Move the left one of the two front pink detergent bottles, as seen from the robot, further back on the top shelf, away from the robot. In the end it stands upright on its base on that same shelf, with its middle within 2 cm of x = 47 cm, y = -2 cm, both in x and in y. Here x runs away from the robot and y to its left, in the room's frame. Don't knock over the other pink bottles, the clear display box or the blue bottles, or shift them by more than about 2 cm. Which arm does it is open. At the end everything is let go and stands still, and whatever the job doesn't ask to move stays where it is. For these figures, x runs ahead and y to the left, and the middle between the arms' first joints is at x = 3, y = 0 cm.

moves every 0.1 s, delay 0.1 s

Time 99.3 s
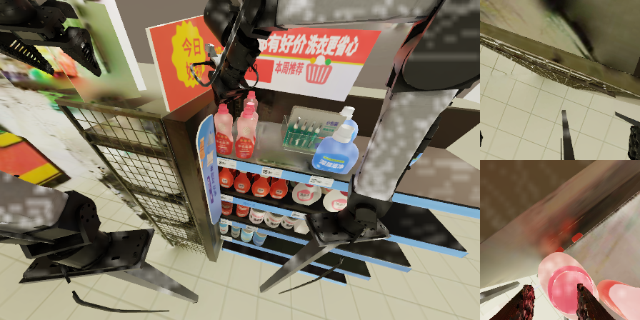C541 R485538367463580548578498563029 L407521342493589546599502512094

R495487504503500504500
R498491502502500503500
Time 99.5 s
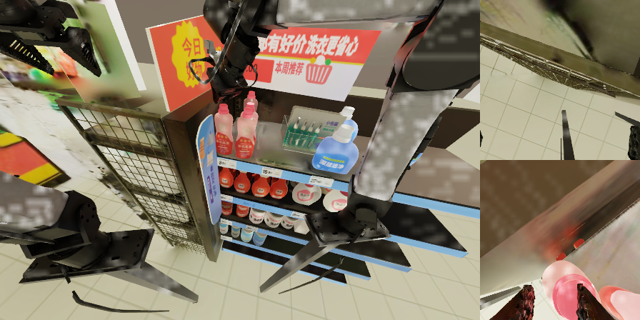C541 R484536367461578549578499563029 L407521342493589546599502512094

R500495501
R502498500
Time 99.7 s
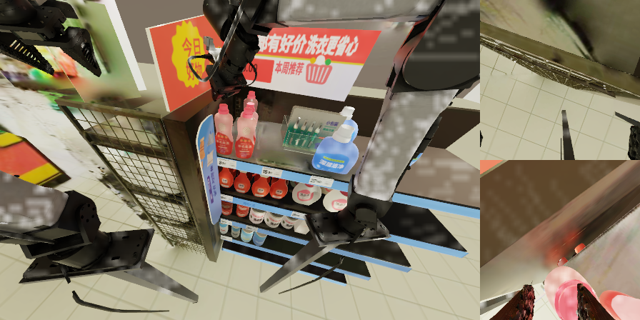C541 R483535368460577550578499563029 L407521342493589546599502512094

R503499499
R503499499
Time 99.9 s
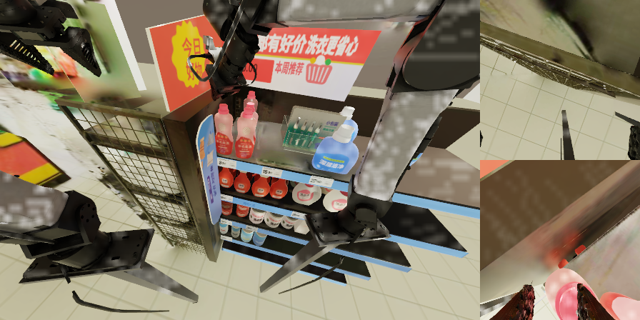C541 R483535368460576550578499563029 L407521342493589546599502512094

R503499499
R503499499
R503500499
R503500499
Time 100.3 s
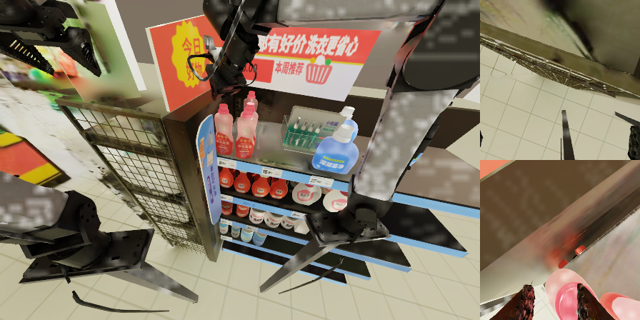C541 R483535368459576551578499563029 L407521342493589546599502512094

R503501499
R502503499
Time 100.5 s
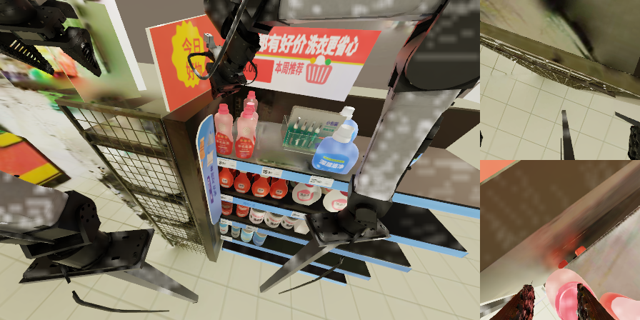C541 R483534368459576551578500563029 L407521342493589546599502512094

R502505500
R501505500
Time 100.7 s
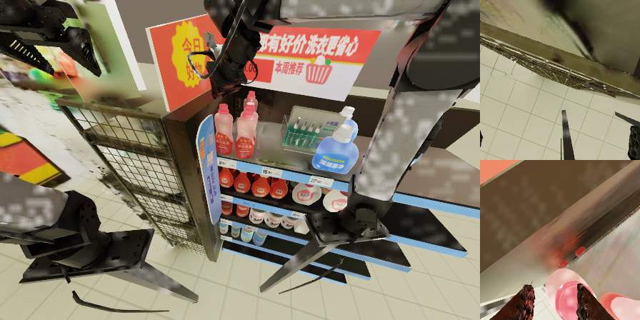C541 R483533368459576551578500563029 L407521342493589546599502512094

R501504500
R501503500
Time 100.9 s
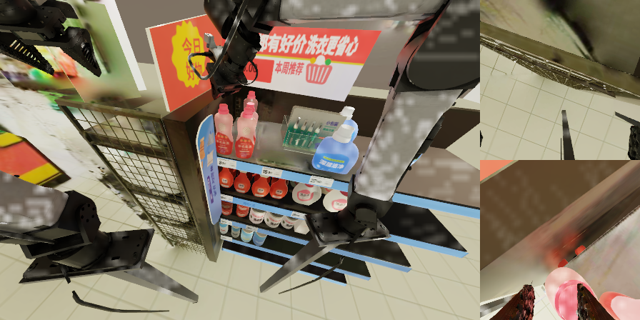C541 R483534368459576551578500563029 L407521342493589546599502512094

R501503500
R504503502500500499532
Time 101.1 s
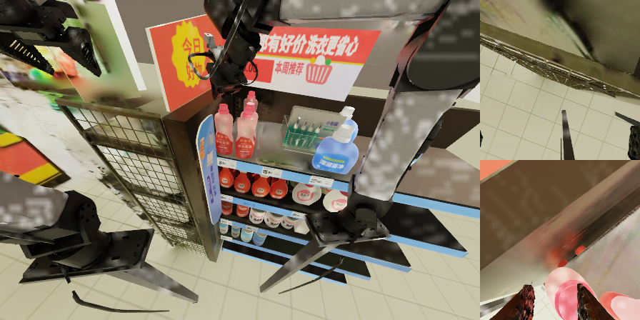C541 R484534368459576551578499563029 L407521342493589546599502512094

R508503504500500499532
R509505504500499500517
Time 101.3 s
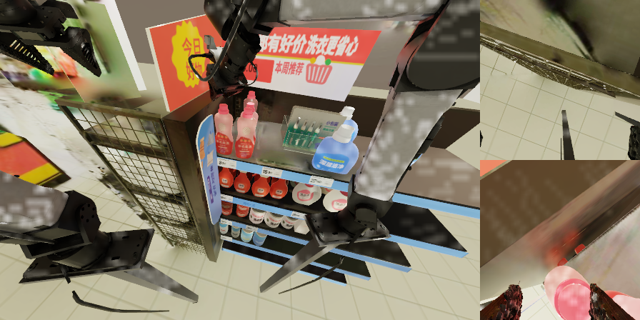C541 R484535367460577550578499563053 L407521342493589546599502512094

R509506505
R505506505
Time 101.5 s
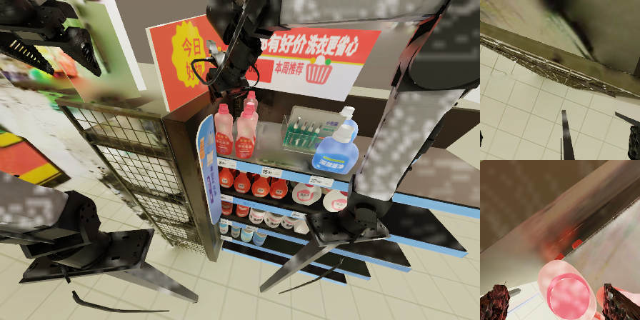C541 R486537368461578550578499563061 L407521342493589546599502512094

R500505503502499502500
R496503503502499502500
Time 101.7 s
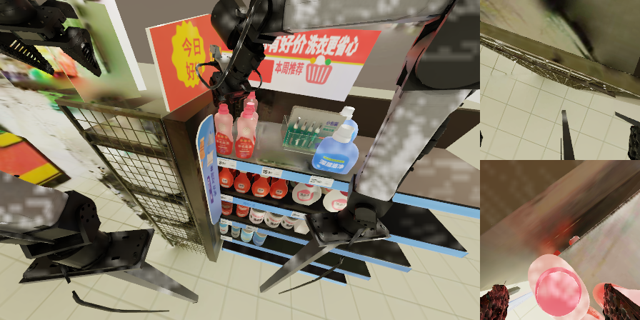C541 R488539368462578549578499563061 L407521342493589546599502512094

R496502503502499503500
R496502503503499503500
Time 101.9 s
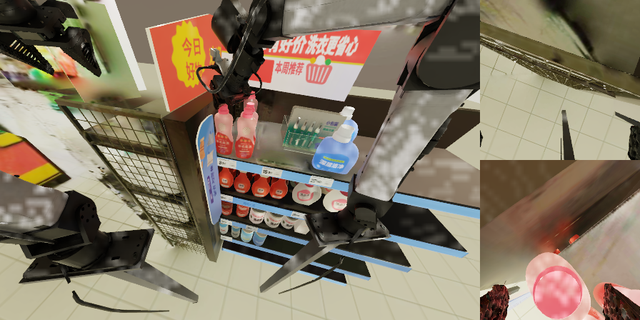C541 R488541368462578549578499563061 L407521342493589546599502512094

R496503502502499502500
R496501503502499502500
